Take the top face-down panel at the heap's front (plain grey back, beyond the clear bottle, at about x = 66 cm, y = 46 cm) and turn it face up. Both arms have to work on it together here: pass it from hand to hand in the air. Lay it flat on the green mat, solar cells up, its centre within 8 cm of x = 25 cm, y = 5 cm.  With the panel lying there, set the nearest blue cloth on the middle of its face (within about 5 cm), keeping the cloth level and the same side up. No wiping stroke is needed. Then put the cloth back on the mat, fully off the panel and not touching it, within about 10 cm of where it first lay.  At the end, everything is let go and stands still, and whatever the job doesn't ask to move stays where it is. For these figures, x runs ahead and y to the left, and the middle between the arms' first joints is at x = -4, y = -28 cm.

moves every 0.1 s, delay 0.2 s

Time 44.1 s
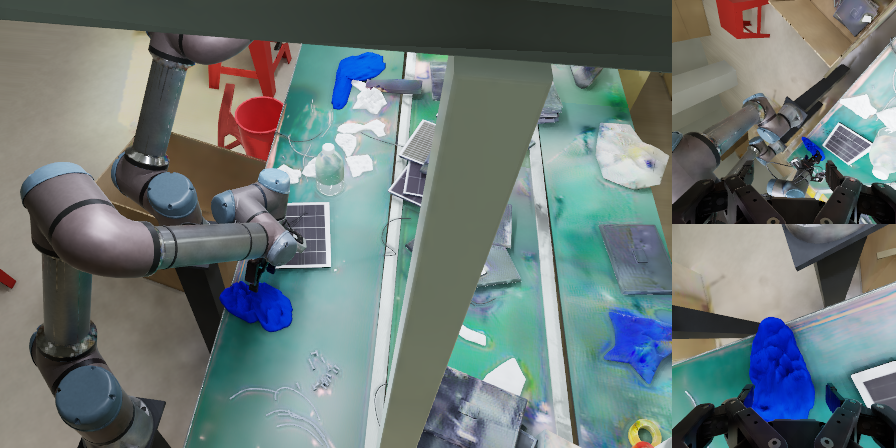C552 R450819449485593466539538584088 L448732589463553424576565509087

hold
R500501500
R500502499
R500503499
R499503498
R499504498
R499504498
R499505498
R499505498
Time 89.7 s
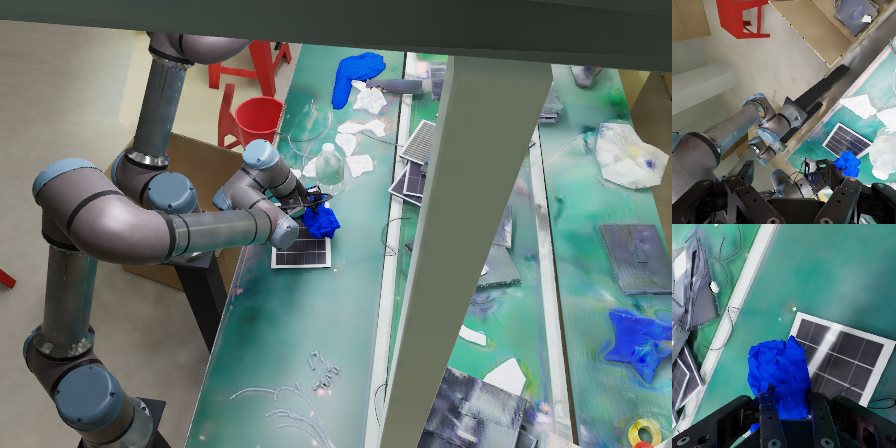C552 R481805494535593514413538468035 L448732589463553424576565509087

R486505479502522506490
R483505475502525507490
R481506471502529508490
R478507468502532508490
R476507465501535509490
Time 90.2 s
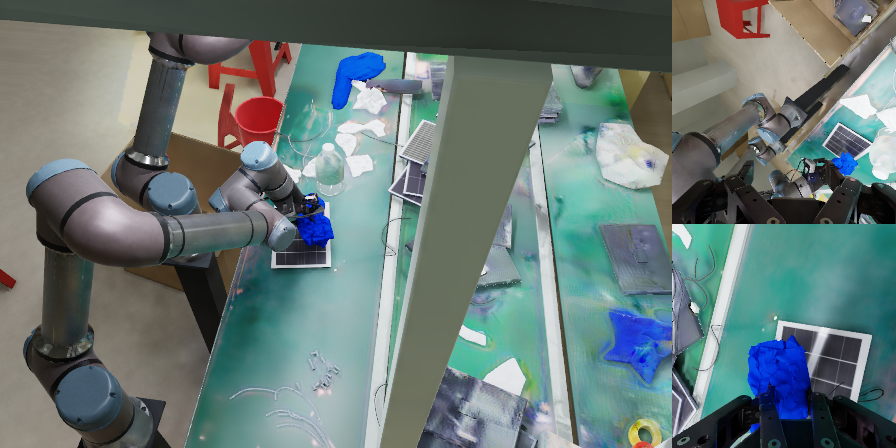C552 R477807489531595509406532487035 L448732589463553424576565509087

R474507462501537508490
R472507460500539508490
R470507458500541507490
R468507456499543507490
R466506455499544506490
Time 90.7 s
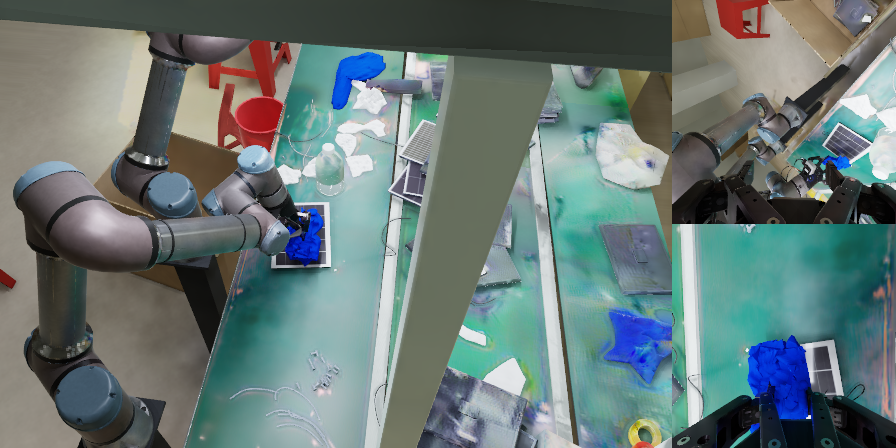C552 R470809477524597499406524524035 L448732589463553424576565509087

R465506454498545505490
R464505453497546504490
R464505453496546503490
R463504453495546503490
R463503454494545502490
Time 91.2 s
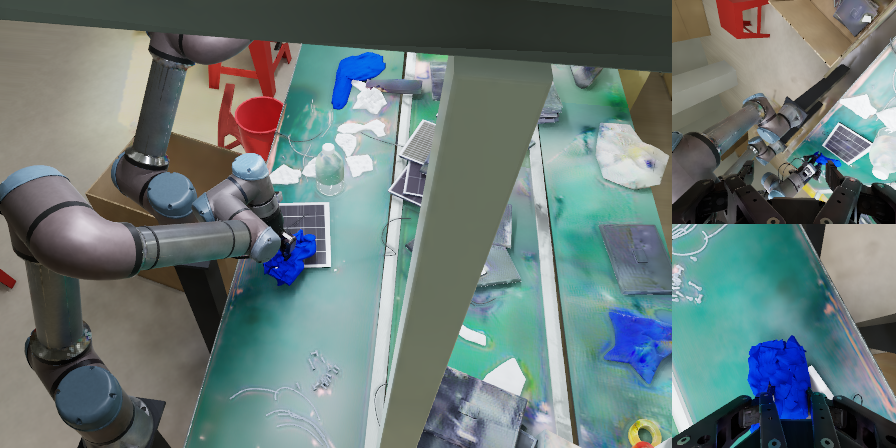C552 R460810463516598488425520563035 L448732589463553424576565509087

R463503455493544501490
R464502456492542500490
R465501458492540499490
R466501460492538498490
R468500462492536497490
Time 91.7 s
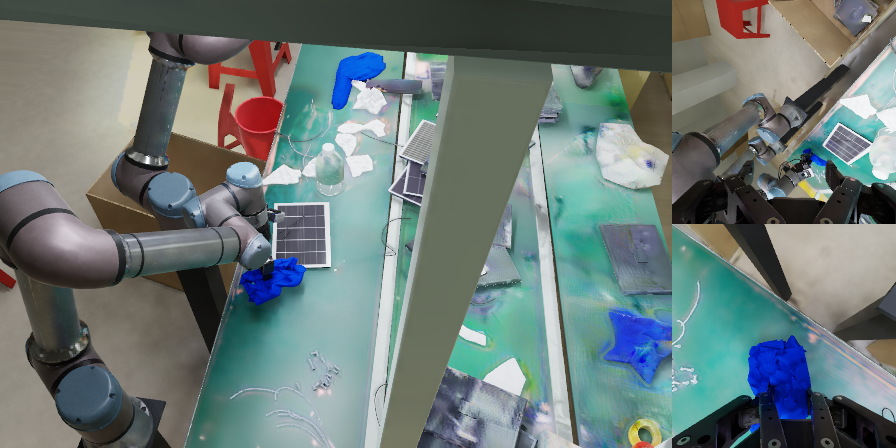C552 R450811450506597476461524589035 L448732589463553424576565509087

R470500465492533497490
R472500467492530497490
R475499471493527497490
R478499475493523497490
R481499479494520498490
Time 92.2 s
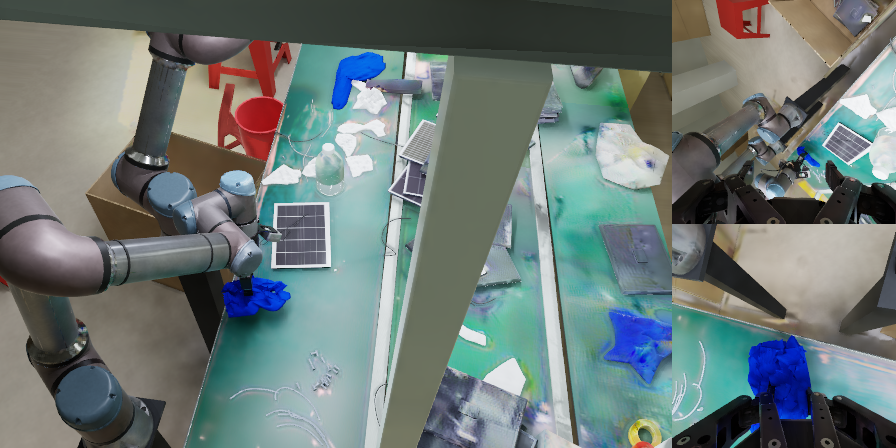C552 R441811438499595467494533594035 L448732589463553424576565509087

R485499483495515498490
R489500488497511499490
R493500492498507499490
R496500495499504499490
R498500498
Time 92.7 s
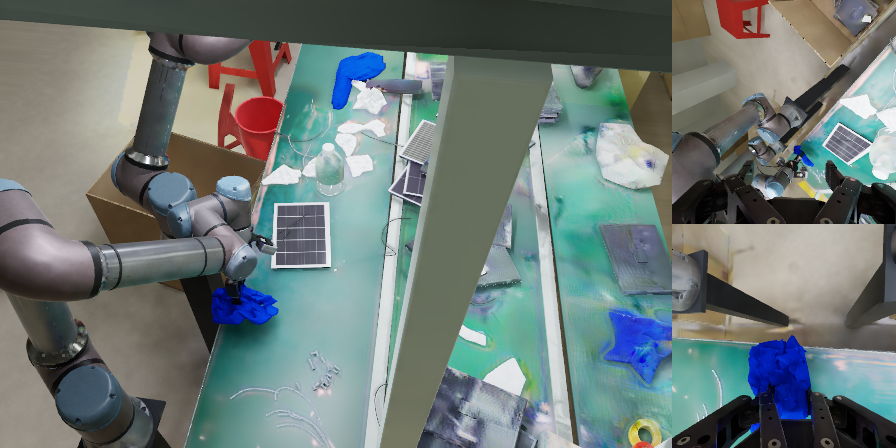C552 R436811433495593463511537592035 L448732589463553424576565509087

hold
hold
R505504501
R510508502
R512510502
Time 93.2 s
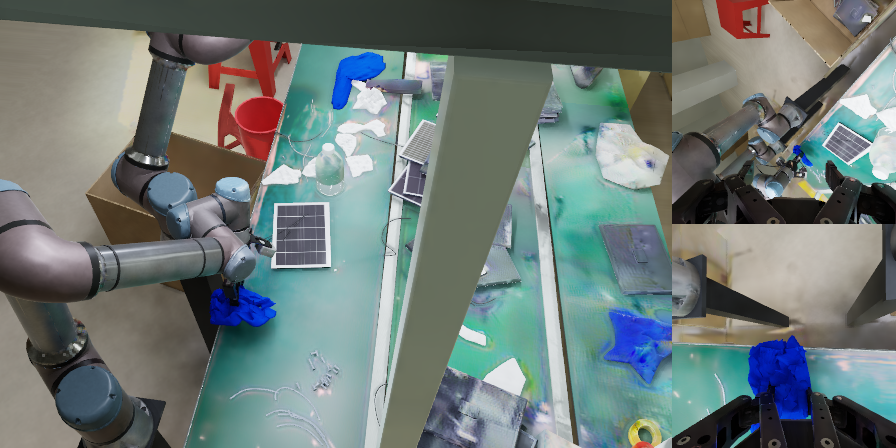C552 R436811432495593463513538592035 L448732589463553424576565509087

R515512503
R518512504
R517512504
R518512504
R518513504
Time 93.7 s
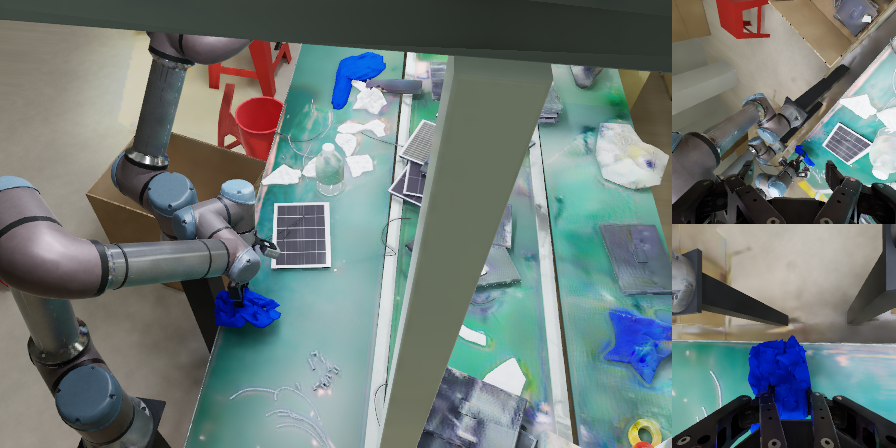C552 R439814433495593463513538592035 L448732589463553424576565509087

R517512504
R516512504
R516511504
R515511504
R514510503
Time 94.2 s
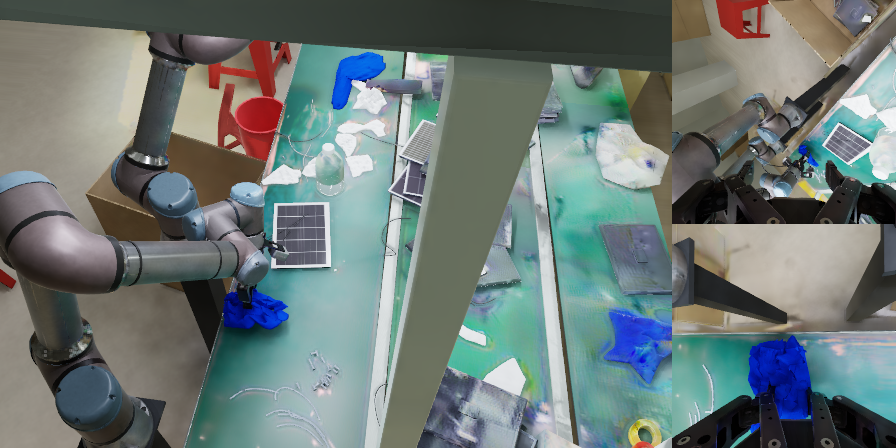C552 R444818434495593463513538592035 L448732589463553424576565509087

R511508502
R510507502
R509506502
R509506502
R508506503
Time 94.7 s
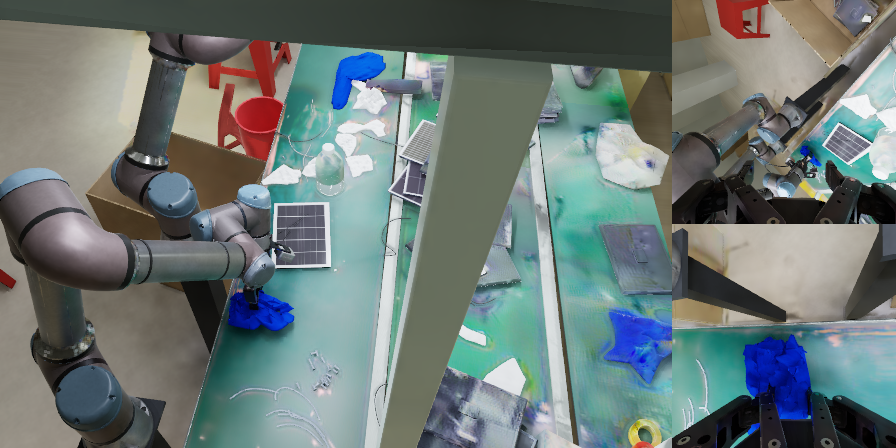C552 R447820435495593463513538592035 L448732589463553424576565509087

R508507502
R507506503
R507506502
R506505502
R506504502500500500467
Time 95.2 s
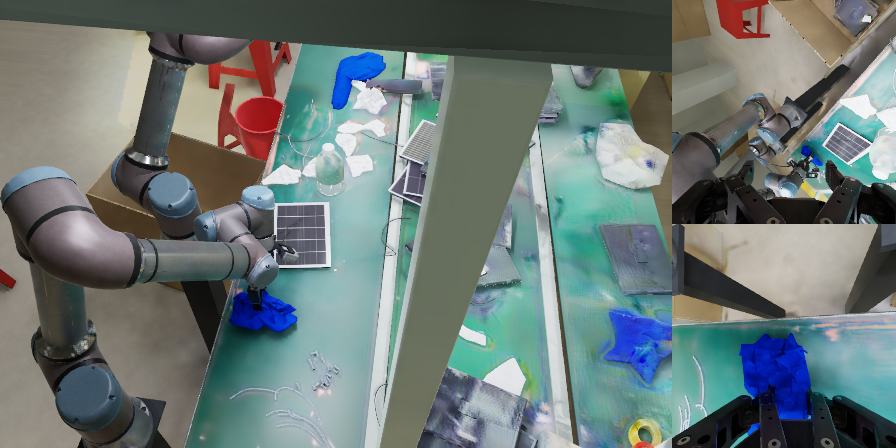C552 R449822435495593463513538592034 L448732589463553424576565509087

R505503502500500500467
R505503502500500500467
R505503502
R505503502
R505503502
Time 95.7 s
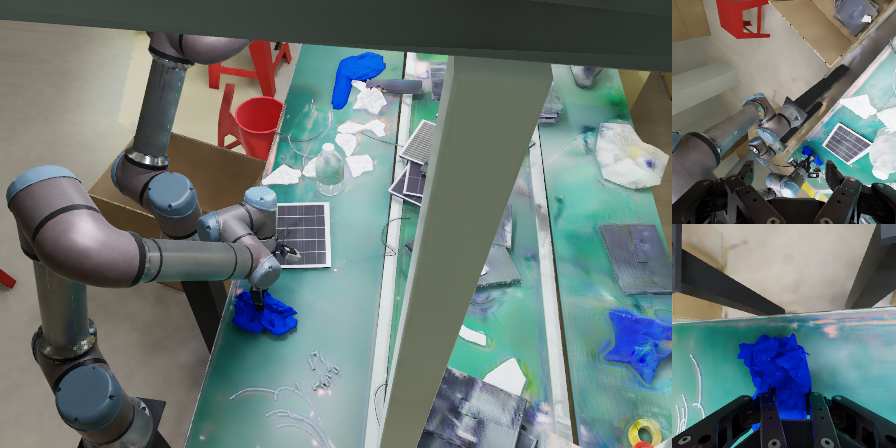C552 R450823436495593463513538592033 L448732589463553424576565509087

R504503501
R504503501
R504503501
R504503502
R504503502
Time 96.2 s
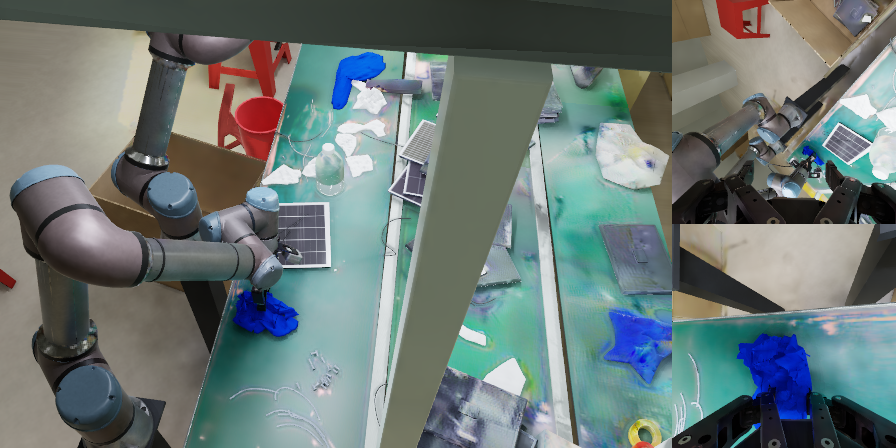C552 R451824436495593462513538592033 L448732589463553424576565509087

R504503502
R504503502
R504503502
R504502501
R503502501
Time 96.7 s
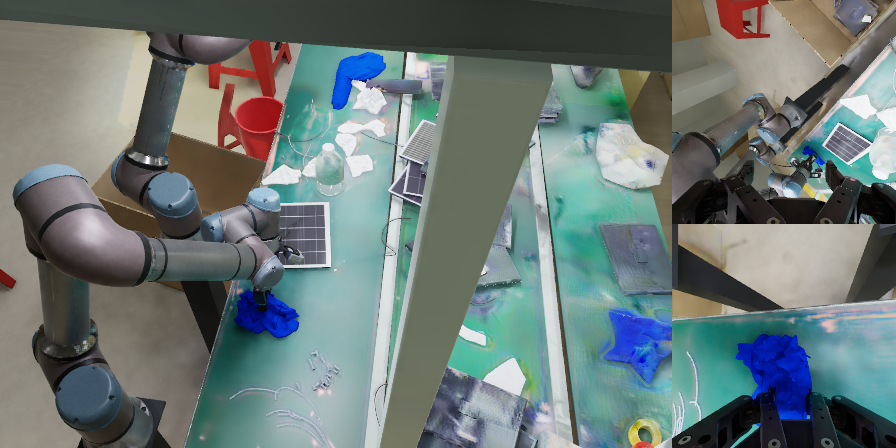C552 R452824436495593462513538592033 L448732589463553424576565509087

R502502501
R502501501
R501501501
hold
hold
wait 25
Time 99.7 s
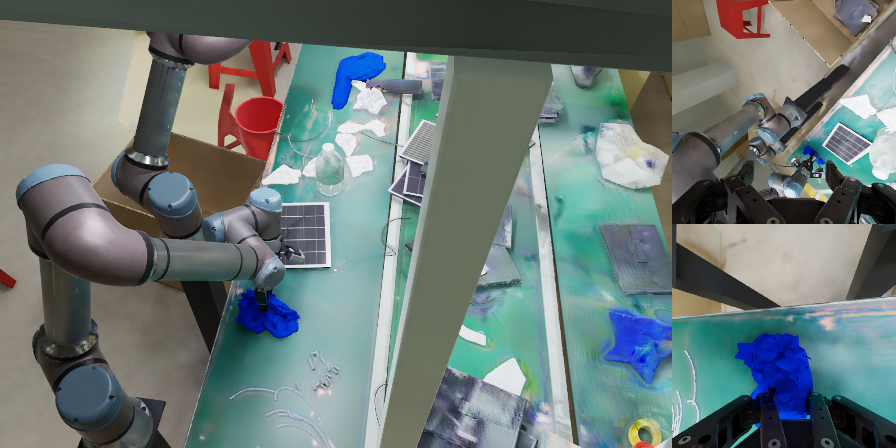C552 R453825436495593463513538592033 L448732589463553424576565509087

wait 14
R499488498
R497476496
R492463493
R487455492
R483461492
R480469494
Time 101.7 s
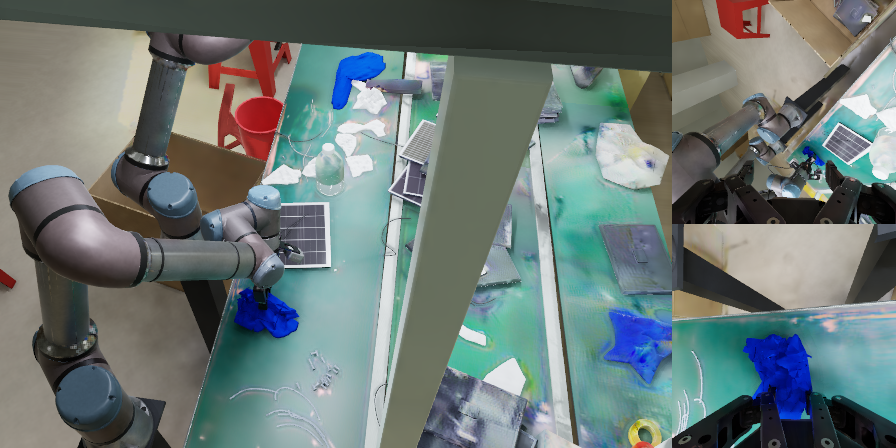C552 R452819435495593463513538592033 L448732589463553424576565509087

R478478495
R478485496
R477491497
R476496498
R475499498
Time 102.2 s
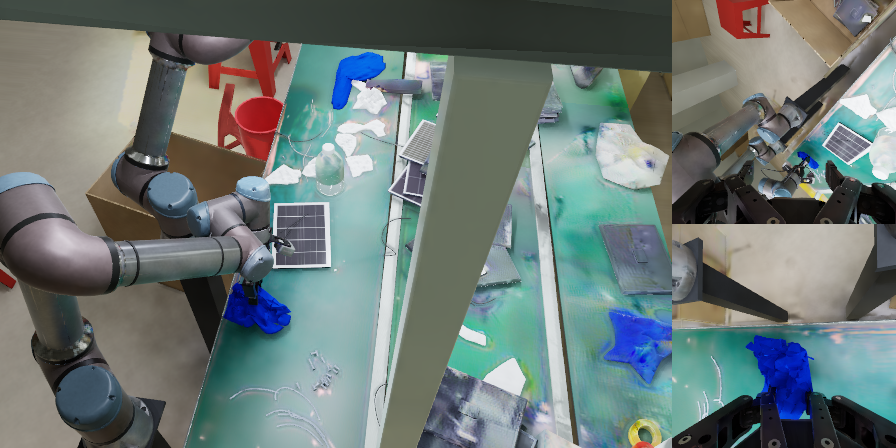C552 R446811433495593463513538592033 L448732589463553424576565509087

R478501499
R478503500
R478505501
R478507502
R480507502
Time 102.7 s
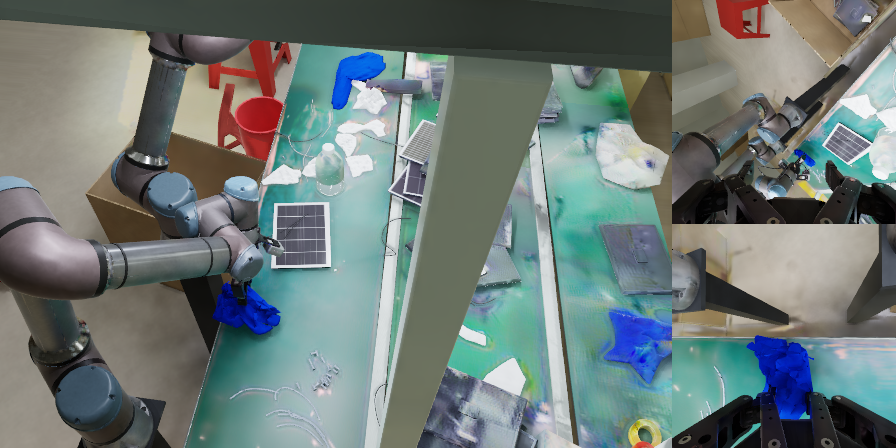C552 R439811433495593463513538592033 L448732589463553424576565509087

R482510503
R483513504
R484516505
R488513504
R490515505
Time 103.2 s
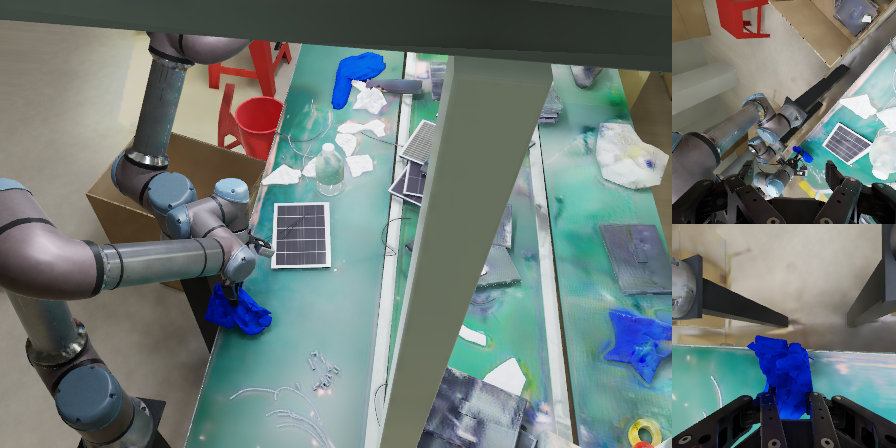C552 R434814434495593463513538592033 L448732589463553424576565509087

R493517505
R494518506
R497520507
R500521507
R501518506
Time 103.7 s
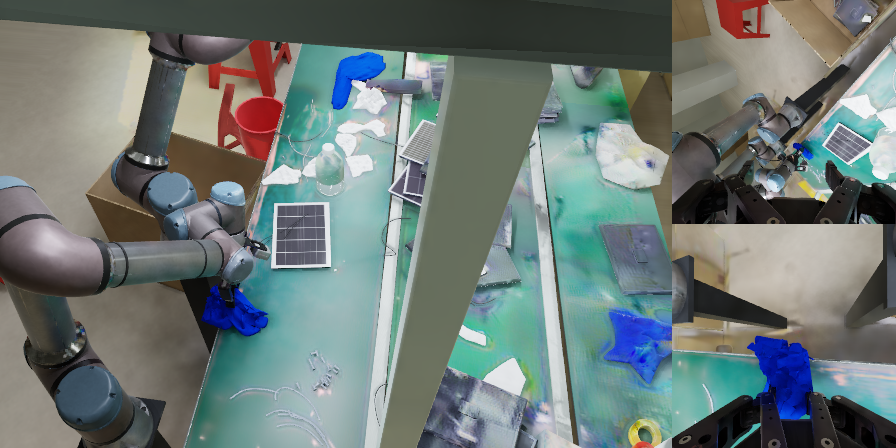C552 R432819435495593463513538592033 L448732589463553424576565509087

R507515504
R512512503
R514508502
R519505501
R521504500
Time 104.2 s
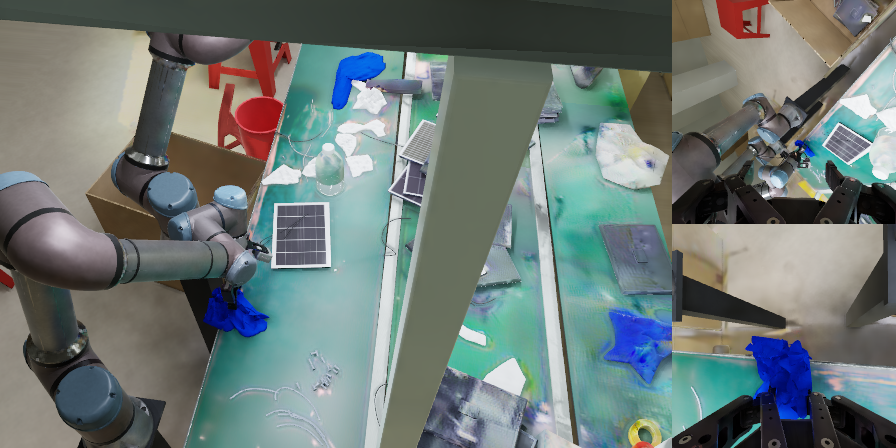C552 R433823437495593463513538592033 L448732589463553424576565509087

R523503499
R518502499
R518501499
R518501498
R518500499
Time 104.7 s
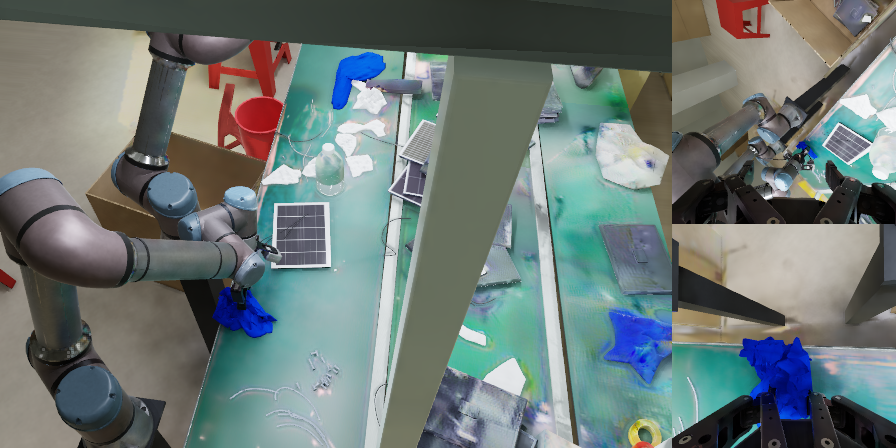C552 R439824437495593463513538592033 L448732589463553424576565509087

R518500499
R514500499
R513500499
R512500499
R512500499
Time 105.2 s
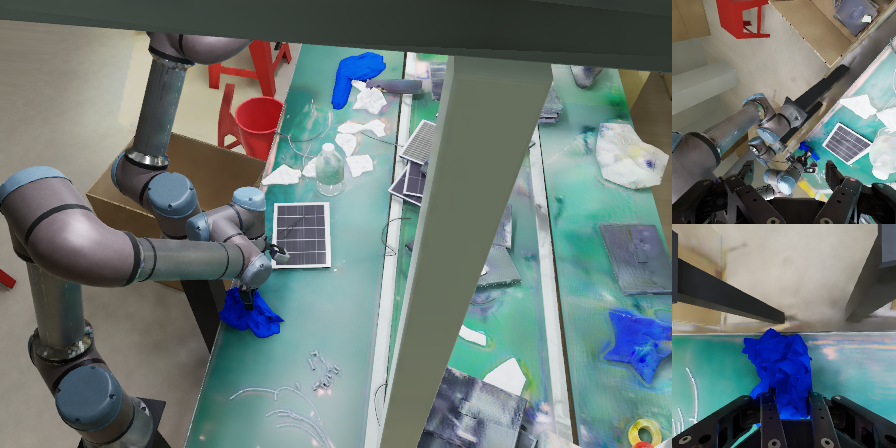C552 R444824437495593463513538592033 L448732589463553424576565509087

R512500499
R512501499
R511501499
R510501499
R508500500
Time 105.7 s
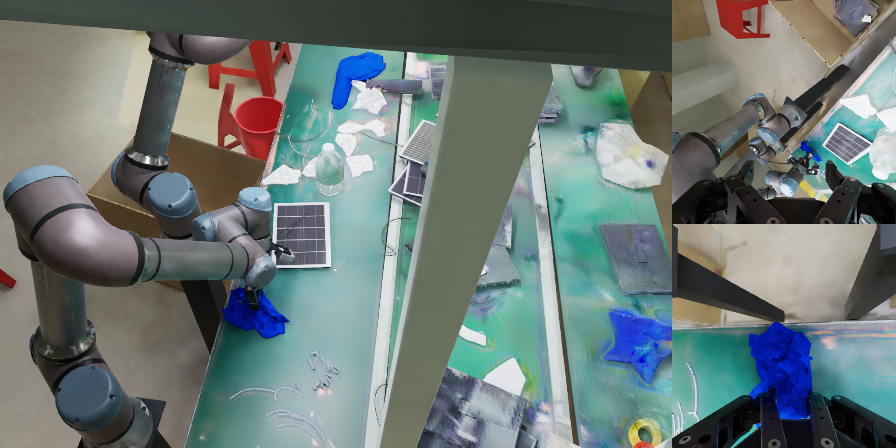C552 R447824437495593463513538592033 L448732589463553424576565509087

R508500500
R507500500
R507500500
R506500499
R506500499
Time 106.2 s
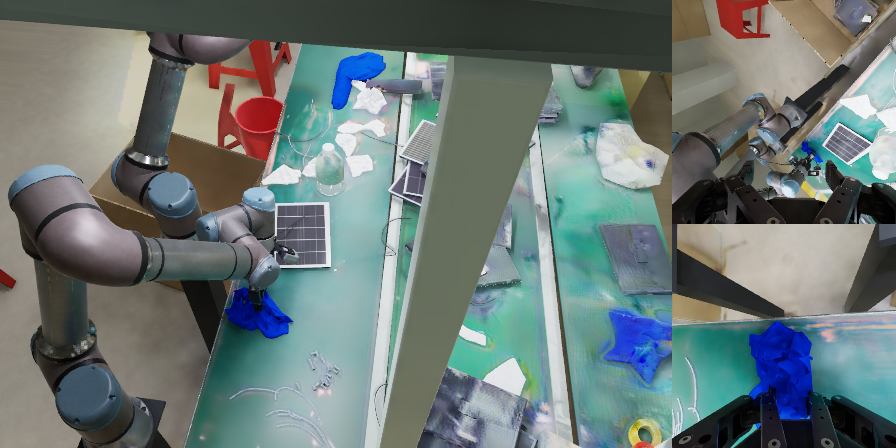C552 R449825437495593463513538592033 L448732589463553424576565509087

R505500499
R505500499
R505500499
R505500500
R505500500
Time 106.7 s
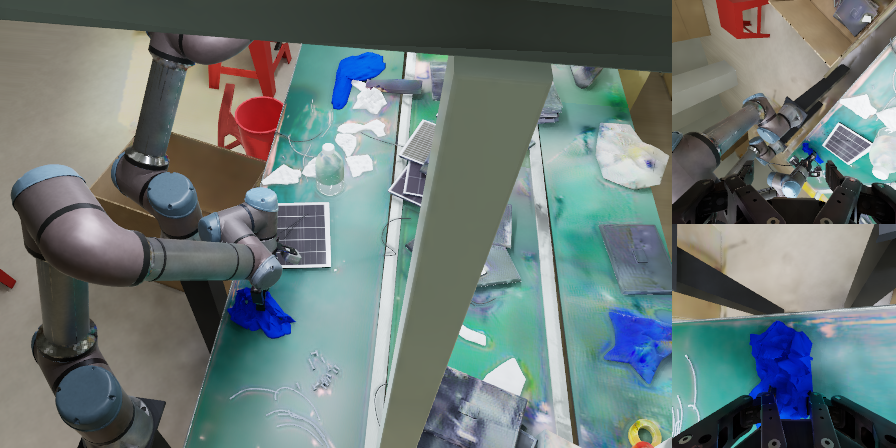C552 R450825436495593463513538592032 L448732589463553424576565509087

R505500500
R505500499
R505500499
R505501499
R504501499
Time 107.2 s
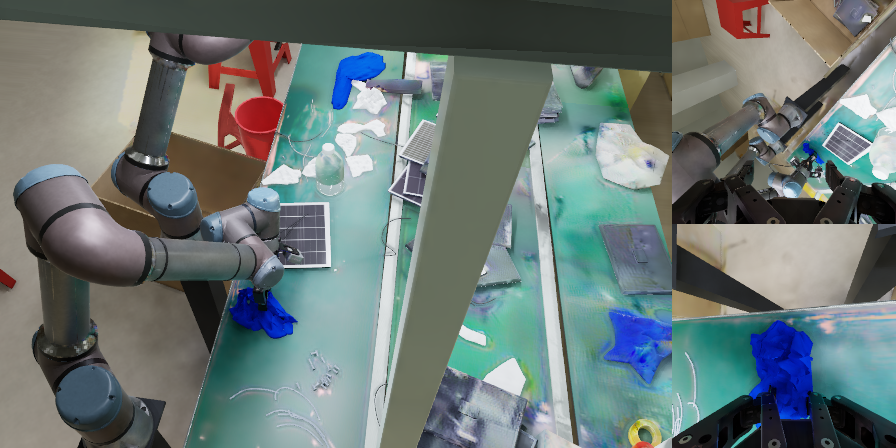C552 R452825436495593463513538592032 L448732589463553424576565509087

R503501500
hold
hold
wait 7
R501497502500500500521
R501495504500500500521
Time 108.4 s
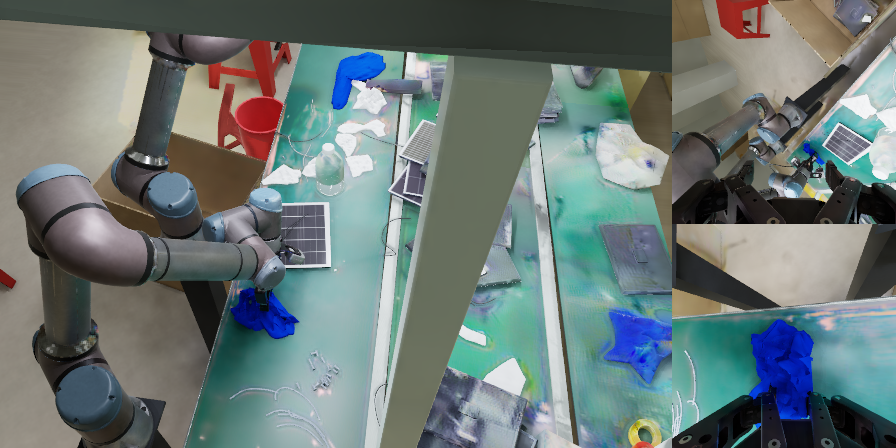C552 R453825436495593463513538592032 L448732589463553424576565509087

R501490507500500500540
R502487509500500500540
R501482510500500500540
R502478510500500500540
R501470509500500500527
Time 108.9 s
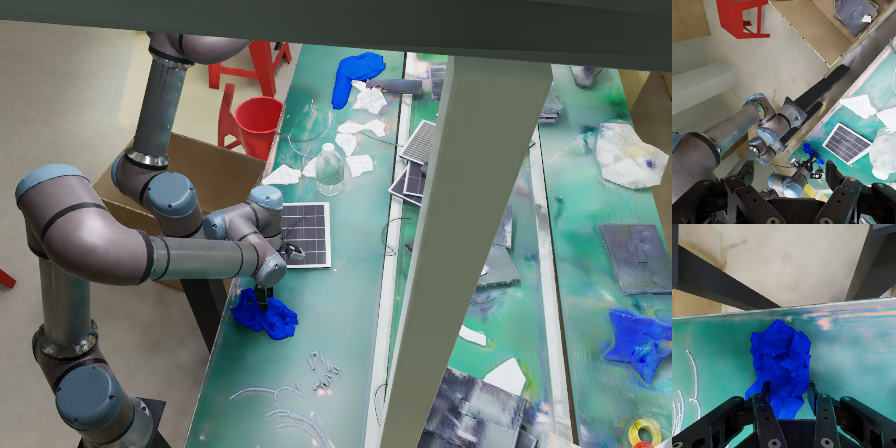C552 R453823438495593462513538592060 L448732589463553424576565509087

R501463507500500500516
R501449505500500500516
R500437503500500500510
R500427502
R500421501
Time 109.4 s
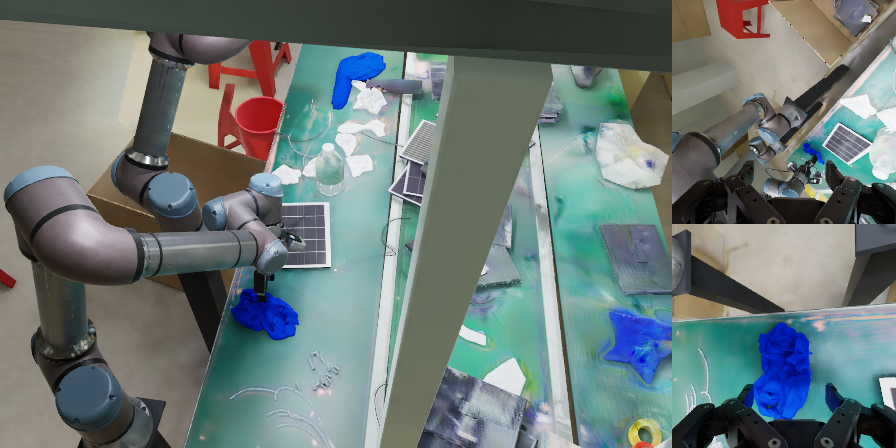C552 R453812440495592462513538591087 L448732589463553424576565509087

R499438501
R499456501
R499474500
R499487500
R500493500
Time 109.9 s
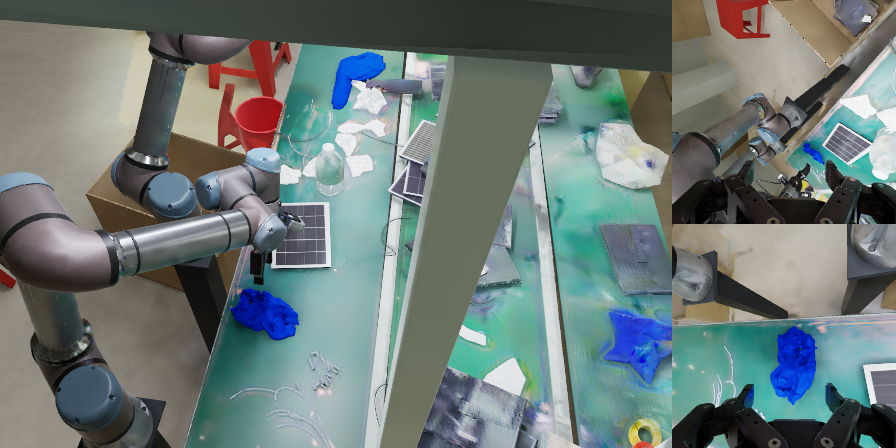C552 R453794440494592462513538591087 L448732589463553424576565509087

R500496501
R500498501
hold
hold
hold
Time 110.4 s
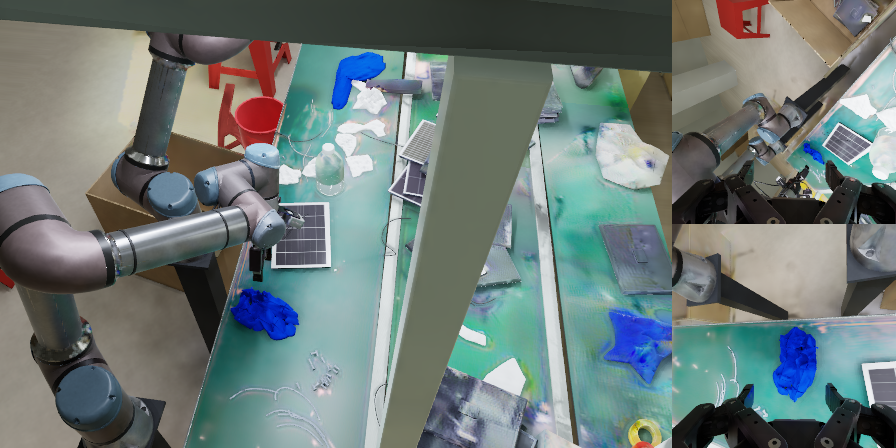C552 R453792440495592462513538592087 L448732589463553424576565509087

hold
hold
hold
hold
hold
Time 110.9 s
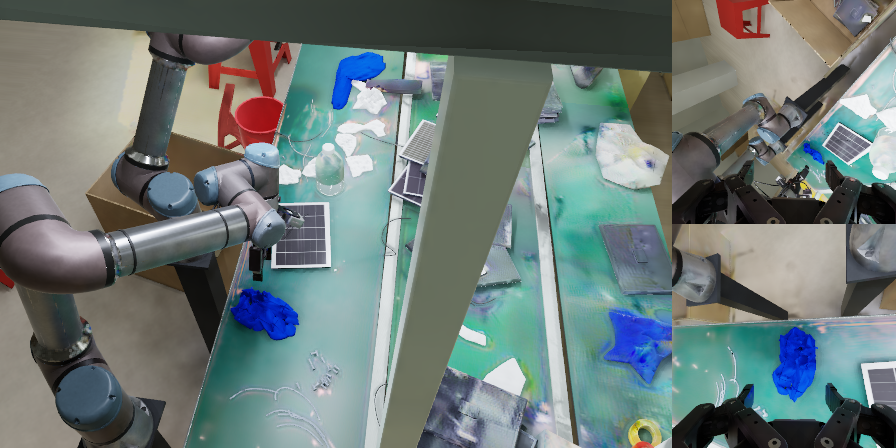C552 R453792440495593462513538592087 L448732589463553424576565509087

hold
hold
hold
hold
hold
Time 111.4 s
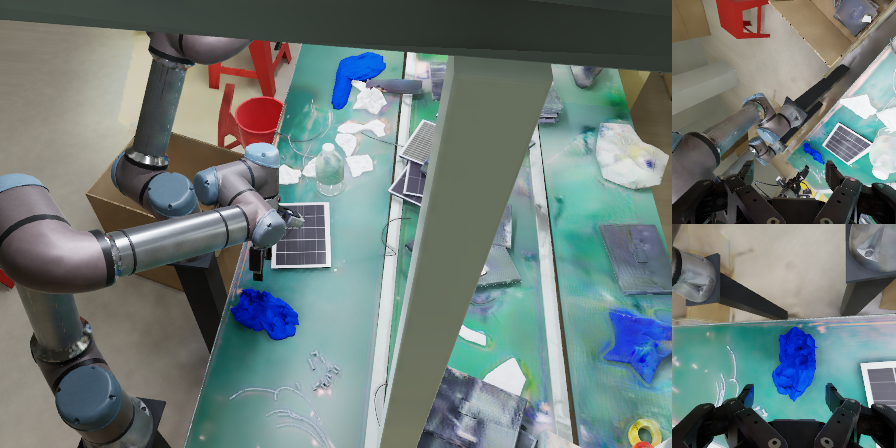C552 R453792440495593462513538592087 L448732589463553424576565509087

hold
hold
hold
hold
hold
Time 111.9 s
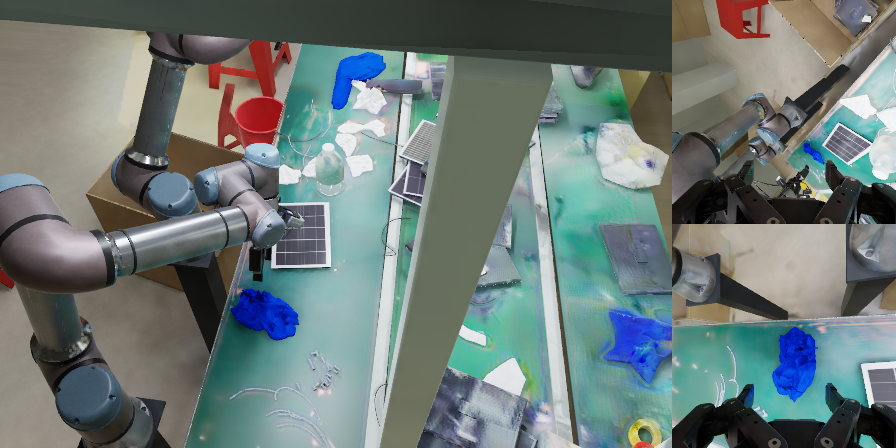C552 R453792440495593462513538592087 L448732589463553424576565509087

done
